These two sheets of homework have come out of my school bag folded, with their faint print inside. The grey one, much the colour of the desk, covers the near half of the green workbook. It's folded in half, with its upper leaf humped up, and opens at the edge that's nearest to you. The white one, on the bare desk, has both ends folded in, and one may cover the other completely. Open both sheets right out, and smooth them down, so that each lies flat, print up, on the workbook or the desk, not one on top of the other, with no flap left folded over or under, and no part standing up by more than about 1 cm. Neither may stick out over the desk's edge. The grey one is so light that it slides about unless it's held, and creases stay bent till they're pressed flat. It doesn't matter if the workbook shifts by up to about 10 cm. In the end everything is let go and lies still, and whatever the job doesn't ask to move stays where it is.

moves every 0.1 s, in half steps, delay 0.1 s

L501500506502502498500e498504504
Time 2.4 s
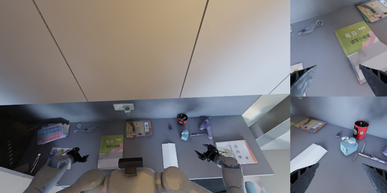C551 R606775348456558568585502553082e600698247 L384775337517583553594502466083e380673243

L504504519507510495500e488512513
L506508535511520491500e476524527
L510514546516530488500e466538542
L516522546518540486500e461548553
L521532539516548486500e460558563
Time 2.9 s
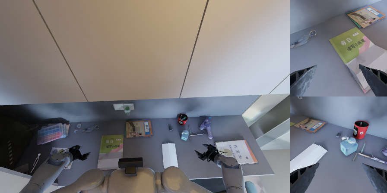C551 R606775348456558568585502553082e600698247 L387777344534575556586499449083e375679249

L527542524516556488500e462566572
L529552506513562490500e470570577
L526562487507566493500e478572580
L520570470504566497500e486572579
L513572459502564498500e494568574
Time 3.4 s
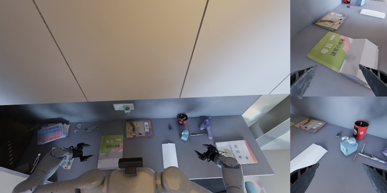C551 R606775348456558568585502553082e600698247 L394787346566565538549501413083e368693265

L504568454498558500500e499562566
L497560459498548502500e505552555
L494548467498536504500e505538541
L497528479498520502500e505522525
L499510494498508500500e503510510
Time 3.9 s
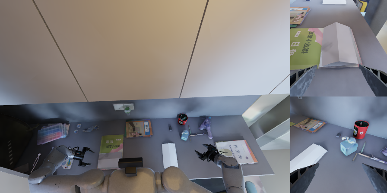C551 R606775348456558568585502553082e600698247 L395803334575566501501500400083e368707281

hold
hold
hold
hold
R495502505e501500504
R481508520498496500500e508500517
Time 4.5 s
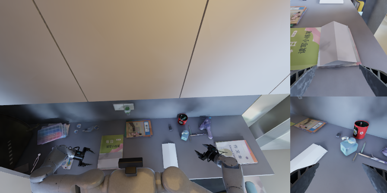C551 R606775348456558569585502553082e600698248 L395803334575566498498500400083e368709282

R459516539496490498500e517500539
R434526558496484498500e523500557
R410534571494478497500e526502576
R383544576493474495500e526504592
R357550574495470495500e523508606
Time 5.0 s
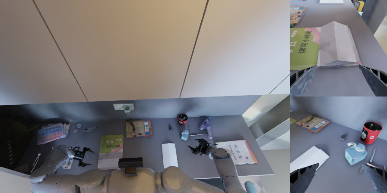C551 R595780359452561563580502560082e604698258 L395804334576566498498500400083e368709282

R330556565494468497500e515512619
R310560550492466497500e506518628
R290562531492462497500e493526632
R273564505494460497500e481534635
R268554484496460499500e467538633
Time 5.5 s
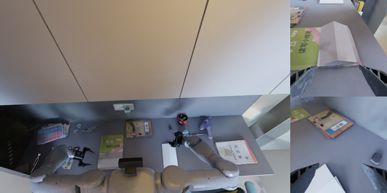C551 R549796375440566544560501580082e606703290 L395804334576566498498500400083e368709282

R266538468500460502500e453540627
R270532442501462504500e442546618
R279528415499462504500e432548606
R297516403499464506500e427548593
R318504398501468508500e425544579
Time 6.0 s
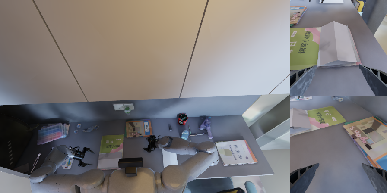C551 R494804364429566524533501594082e593713318 L395804334576566498498500400083e368709282

R342498395501472508500e427540565
R368492400501476506500e433536550
R396488414501480506500e443530537
R426488434501484506500e456522525
R457494460499490504500e474512515
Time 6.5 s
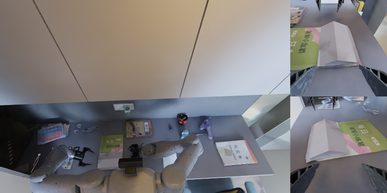C551 R462803344422562512514500599082e578722332 L395804334576566498498500400083e368709282

R482498480e489506507
R495500493
hold
hold
hold
R496510498500500500460 L504506501500500500460
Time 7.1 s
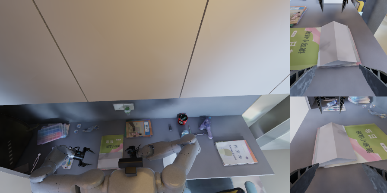C551 R457802339421560508510500599082e575723334 L395804334576566498498500400083e368709282

R492516497500500502460 L508514499500500500460
R490520497500500502460 L510518497500500498460
R492522497500500502460 L511518495500500498460
R490520497502498502464 L510518497500500500464
R491520495500498502480 L510518497500502500481
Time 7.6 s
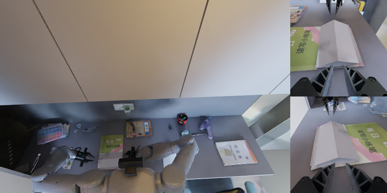C551 R455806339420559508510500599011e573726334 L397807334576565499499500400010e368710283

R491520495 L510518497
R491520495 L510520497
R488516496500498502500 L512518498
R486512496 L514516498498500498500
R492508497 L514512498
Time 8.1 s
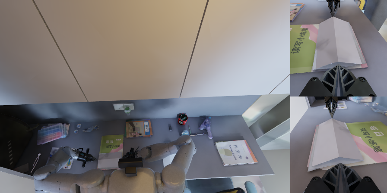C551 R453811338419558508509500600000e570729334 L400811334576565499498500400000e369712285

R496502498 L514510498
L514508498500500498500
R498502500 L514508498
R494502499 L512506498
R494502499 L512504498
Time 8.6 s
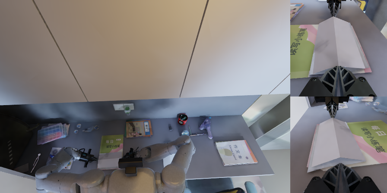C551 R452812338419558507509500600000e569730335 L403813334577564499499500400000e369714286

R494502499 L510504497
R496504501 L506504499
R496504501 L506506499
R494502501 L506506499
R492502499 L504506497
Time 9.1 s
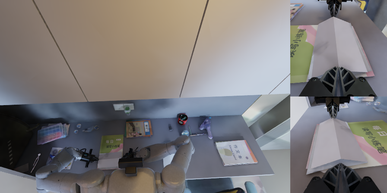C551 R451812338419558507509500600000e568731335 L405814334577563499498500400000e369714286

R494502499 L504506499
R494502501 L504506499
R494502501 L502504498
R494502501 L500504498
R496504499 L498504498
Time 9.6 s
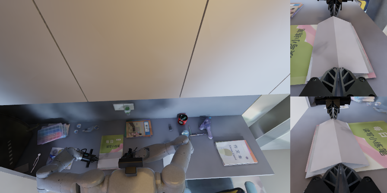C551 R449813337418557507509500600000e566731335 L406815334577563499498500400000e369715286

R496504501 L498506498
L500506498
R496500501 L500506498
R496502501 L498506498
R494502499 L500508498
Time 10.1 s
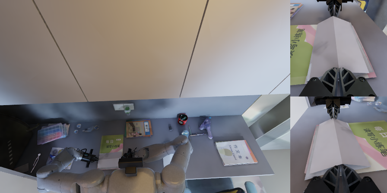C551 R448813337418557507509500600000e565732335 L406815334578563499498500400000e370715286

R494502499 L500508498
R494502501 L500508498
R498502502 L500510498
L500510498e502512496
L500508498e502512496
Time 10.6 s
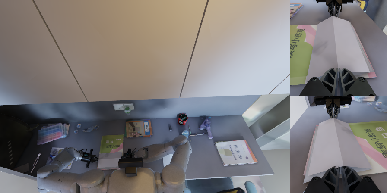C551 R447813337418557507509500600000e564733336 L406815334578563499498501400000e370715287

L501508496
L500508498
L500508498
L498508498
L498508498
L500508498
L500508498
L500508498
L501508496
L499508496
L498508498
R499492506 L500508498
R498484512 L500508498
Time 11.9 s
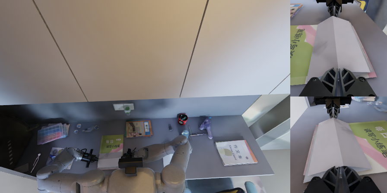C551 R447813337419558507509501600000e564732336 L406815334578563499498501400000e370716286

R498476518 L500508498
R499474522 L499508496
R500484516 L499508496
R500488518 L500508498
R499486522 L500508498
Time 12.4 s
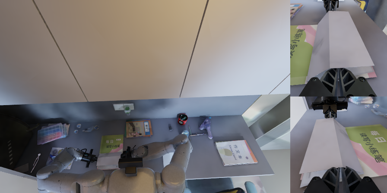C551 R446809340418557507509501600000e565730337 L406815334578563499498501400000e370716286

R500482532 L499508496
R500484528 L499508496
R500488530 L500508498
R500492532 L500508498
R500492534 L501508496
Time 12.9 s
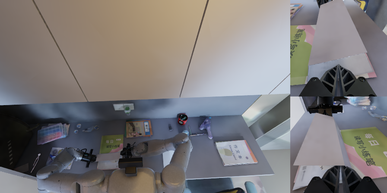C551 R446806346419558507509501600000e565728338 L406815334578563499498501400000e370716286

R498490528 L499510496
R496492530502502500500 L498508498
R494496531502504498500 L500508498
R494496531501506496500 L501508496
R495494522 L501508496
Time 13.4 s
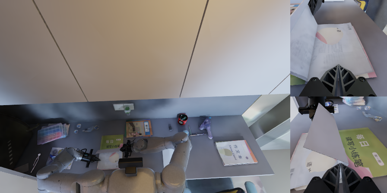C551 R445805354419559509512501599000e563727339 L406815334578563499498501400000e370716286

R495496522502504498500 L498508498
R494502528501508494500 L498510498
R492500527501510494500 L501510496
R489504523501512494500 L501508496
R491512523499516494500 L498508498
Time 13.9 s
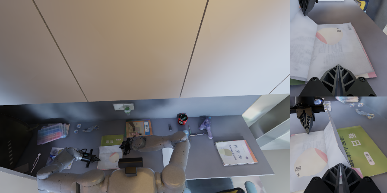C551 R444806360423562515519500598000e561727340 L406815334578563499498501400000e370716286

R490514515499514496500 L498508498
R491518511497514494500 L501508496
R489522511497518492500 L501510496
R487518510497516492500 L498510498
R486522502495512491500 L498508498
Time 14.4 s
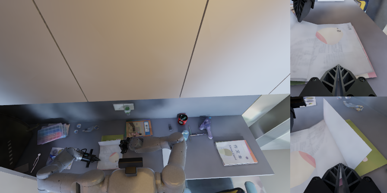C551 R443810365430567525533499594000e557730340 L406815334578563499498501400000e370716286

R487524504497514492500 L501508496
R488522500497512494500 L501508496
R490500501496508498500 L498508498
R491480509498506498500 L498508498
R490472513500506498500 L501510496
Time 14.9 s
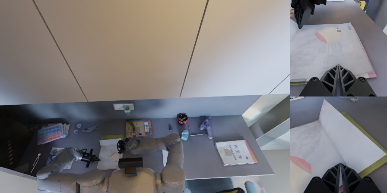C551 R441814366438573530544500590000e551734340 L406815334578563499498501400000e370716286

R490468513502508500500 L501510496
R493472511500506500500 L498508498
R492480515498506498500 L498508498
R491486525500510498500 L501508496
R489488523500508498500 L501508496
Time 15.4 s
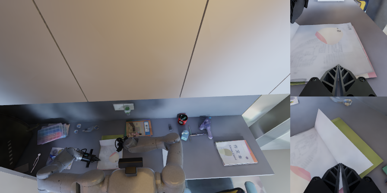C551 R439809369442574534551500586000e550733340 L406815334578563499498501400000e370716286

R492500517500504500500 L499510496
R492506517 L499510496
R494510515500502500500 L500508498
R494510511 L500508498
R495508509 L499510496
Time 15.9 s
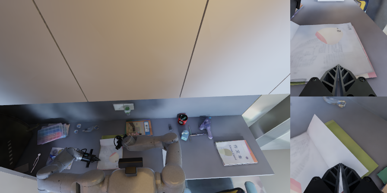C551 R438809374444575536554500584000e547733341 L406815334578563499498501400000e370716286

R497508508 L499508496
R498510504 L501508496
R498512502 L501508496
R498510502 L499508496
R498510502 L499508496
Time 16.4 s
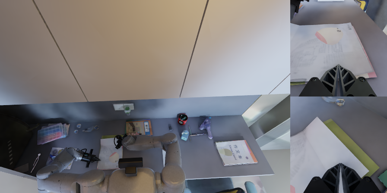C551 R437812376444575536554500584000e545734341 L406815334578563499498501400000e370716286

R498508502 L501510496
R498508500 L501508496
R498508502 L499508496
R498508500 L499510496
R498508500 L501508496
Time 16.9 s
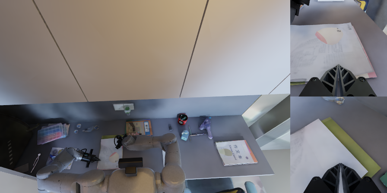C551 R437814377444575536554500584000e544735340 L406815334578563499498501400000e370716286

R498510500 L501508496
R500508500 L499510496
R500508500 L499510496
R498508500 L501508496
R498508498 L501508496
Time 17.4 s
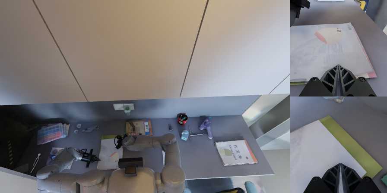C551 R437815377444574536554500584000e544735340 L406815334578563499498501400000e370716286

R501508496 L499508496
R502506496 L499510496
R502506496 L501510496
R502506496 L501508496
R502506496 L499508496
R502506496 L499508496
R502506496 L501508496
R502506496 L501508496
R502504496 L499508496
R502504496 L499508496
R502506496 L501508496
R502506496 L501508496
R502504496 L499508496
R502492496 L499496496
R502482496 L501484496
R502476500 L498480498
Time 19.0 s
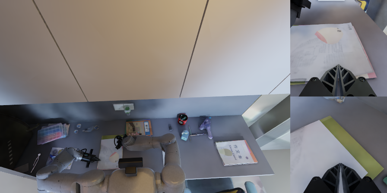C551 R437815376444575535554501584000e544735340 L406815334578563499499500400000e369715285

R503468506502502500526 L500474502502500502526
R503464504502500500526 L503472504501500504526
R504464501502496502518 L503470504501502506517
R508464503 L503470506501500506500
R508466503502498500500 L503468506503500506500
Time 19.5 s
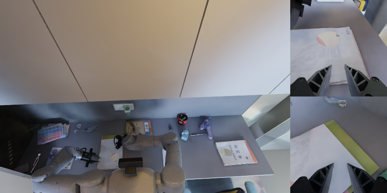C551 R437810375443575534553501585025e546733341 L406810334576566498498499400025e368711282

R506464503 L501470504503500508500
R506464503502498500500 L503470504501500508500
R506466501502496502500 L503470504501500506500
R503476504 L501480504
R503488506 L498492502
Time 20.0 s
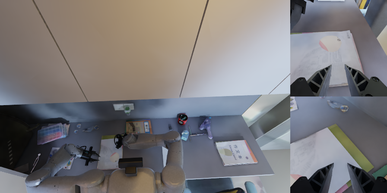C551 R439802373442575533550501586025e550730342 L407802335571570499499499400025e367705278

R501492506
R499492506
R499492506
R499492506
R499494504
hold
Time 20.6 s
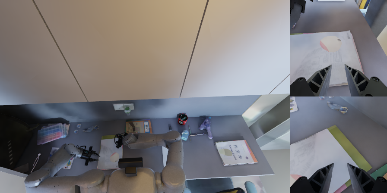C551 R439801374442574533550500587025e551729342 L407802335571570499498500400025e367705277

hold
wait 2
R506502503e504500501
R523504513500502500500e516498498
R548508530502504498500e533494494
R575512544502506498500e552490489
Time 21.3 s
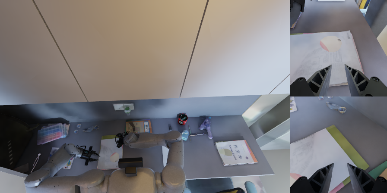C551 R441801375442574533550501586025e552729342 L407802335571571499498500400025e367704277

R602516552502508500500e569486481
R628518557502510498500e582482472
R650518558501510496500e591476463
R666512554501510496500e597470454
R686510546502512496500e600466440
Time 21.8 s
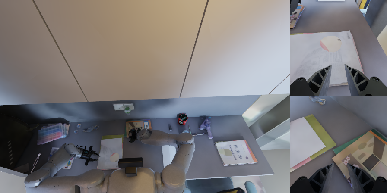C551 R470805387444574537555499584025e572724335 L407802335571571499498500400025e367704277

R699506534502512496500e602462427
R710502515501512494500e598456414
R714496498499512492500e591452403
R715492477499510492500e580450393
R709486459497510492500e569450384
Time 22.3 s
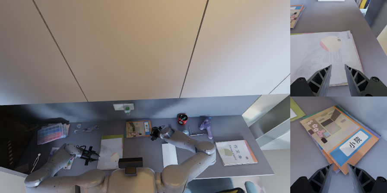C551 R519804391449576541560497580025e595714315 L407802335571571499498500400025e367704277

R703484440495510489500e556450378
R687480423495510491500e542450376
R673480408493510491500e528452377
R655480397491510493500e515454381
R635482390491508493500e504458388
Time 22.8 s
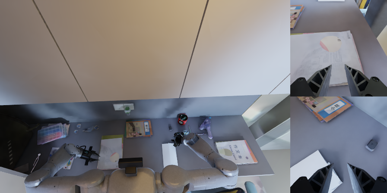C551 R564799372457581539563496577025e607702286 L407802335571571499498500400025e367704277

R614478398493508493500e495466397
R593478405493508495500e490470408
R574482413493508495500e486476424
R556486427494506497500e486480440
R539490445496504499500e488486456
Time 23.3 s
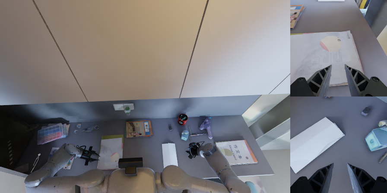C551 R588795347462586535567499575025e606694264 L407802335571571499498500400025e367704277

R524496467e493492475
R512498487e497498490
R502500496
hold
hold
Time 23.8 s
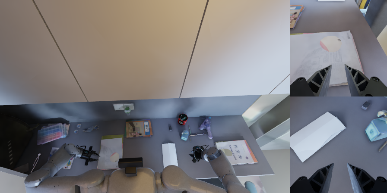C551 R592794341463586534568500574025e604692258 L407802335571571499498500400025e367705278

hold
L507500507e499504504
L525498521503496494500e501510510
L555496545508492485500e504520519
L580492565511486477500e504528529
L603488580510482471500e509536538
L619480594510480467500e512544546
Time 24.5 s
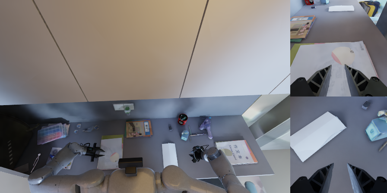C551 R592794341463586534568500574025e604692258 L420800346579561509508506400025e368709282

L631470606511474461500e517550553
L639460613508470457500e525554558
L645456614502468456500e532558563
L646452616496466455500e542558568
L647454610490464454500e551558571
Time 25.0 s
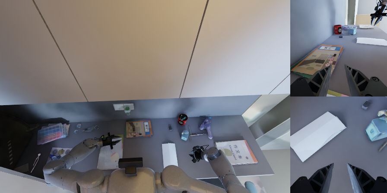C551 R592794341463586534568500574025e604692258 L453789376588528538538503408025e374722296

L646460602484462456500e559556572
L646470587477464459500e569552573
L646482573469466462500e579548573
L648496554462470467500e588544570
L655512530455474474500e594538565
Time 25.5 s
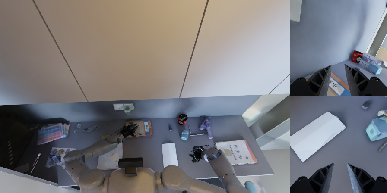C551 R592794341463586534568500574025e604692258 L488782402574508566564466432025e391735314

L659526504450478479500e601532560
L661534474449482485500e606526554
L662544444446488493500e609518546
L658546416445494501500e610512538
L651542393447500507500e607504530
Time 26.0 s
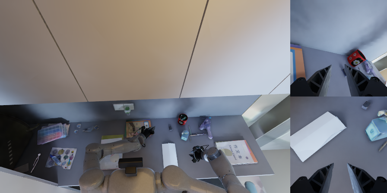C551 R592794341463586534568500574025e604692258 L526792398561534571569434472025e417742327

L638538371450506510500e604498524
L621530358454510514500e599494517
L602526350457512519500e595492510
L586514350463514519500e588488505
L565510357469516520500e579486500
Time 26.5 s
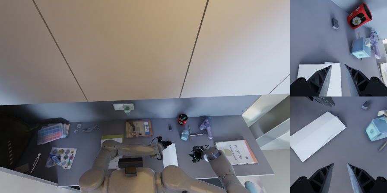C551 R592794341463586534568500574025e604692258 L556802364556569545578437499025e442741332

L547504371475514519500e567486497
L533502387480514518500e557488495
L522498408484512516500e545490494
L512498435488508513500e533492496
L509498461493506505500e518494498
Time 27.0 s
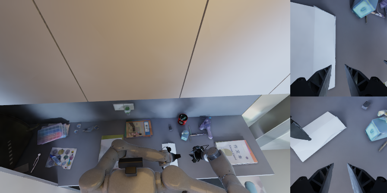C551 R592794341463586534568500574025e604692258 L565803335547585524587451502025e456738332

L502500486e506498499
hold
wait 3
L502510502499500504500
L505518505499502508500
L506520503497502510500
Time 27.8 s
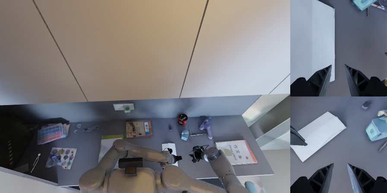C551 R592794341463586534568500574025e604692258 L565804332545587521589454500025e459737331

L506516503497500508500
L506514503499500506500
L504514501499502506500
L504514499497502506500e512512485
L504510499e508514487
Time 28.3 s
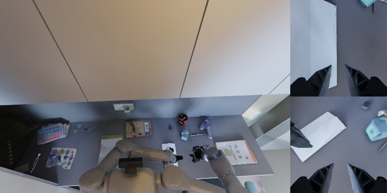C551 R592794341463586534568500574025e604692258 L566808333540590520592460500025e463737330

L504508497498498502500
L504508501498500504500
L504510501
L504508501499500504500
L504508499
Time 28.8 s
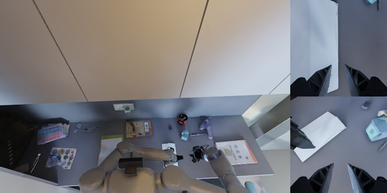C551 R592794341463586534568500574025e604692258 L567811334536591518593463500025e466738328

L504506497498502502500
L502508498498500504500e506512489
L502506500e506514487
L505504495
L502504496
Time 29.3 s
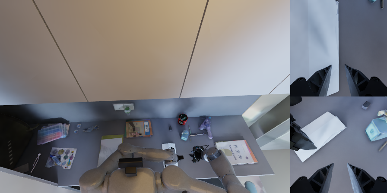C551 R592794341463586534568500574025e604692258 L567812334534592518594466500025e467740326

L502504498
L502504498
L502506498
L502504496
L501504496
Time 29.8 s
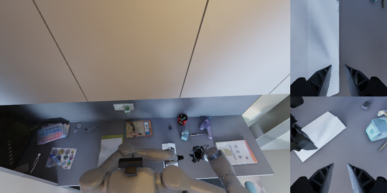C551 R592794341463586534568500574025e604692258 L567813335534592518594466500025e468740325

L501506496e500514488
L501508496e500516488
L499510496
L496508498
L496508498498500502474
